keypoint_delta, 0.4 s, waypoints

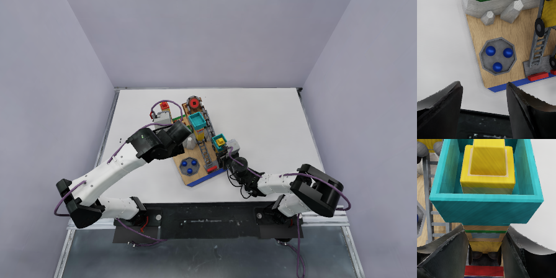R 71 856 438, -45 21 87, 89 -1 46, 31. L -136 714 381, -7 77 63, 97 -10 24, 52. Camera 950, 1 86 51, 100 -1 0

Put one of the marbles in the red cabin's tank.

R500500500513500506487501493 L561624504481530464490514464
